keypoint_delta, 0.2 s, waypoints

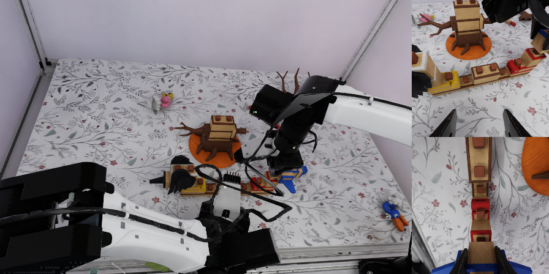R 262 580 396, 4 100 0, -9 0 100, 31. L 133 596 291, 18 52 83, 98 -6 -17, 53. Camera 699, 12 77 63, 99 -15 0

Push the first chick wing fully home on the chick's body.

R498503499501500513503500488 L500500500505499499496500501
